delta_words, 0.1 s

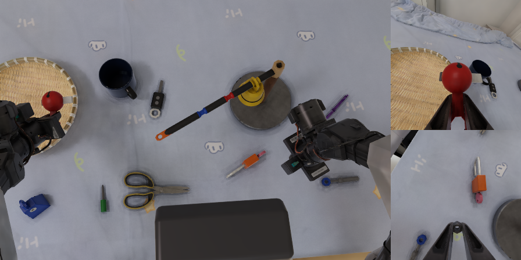R 248 921 142, -9 100 -2, -53 -3 85, 14. L -334 847 237, 18 75 64, 96 -27 4, 15. Camera 1002, 0 97 23, 100 0 0

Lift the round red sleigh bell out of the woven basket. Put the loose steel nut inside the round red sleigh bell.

R left 15 up 18 away 2 tipleft 4 close 14 L right 21 up 13 near 6 cw 1 tipright 3 close 15
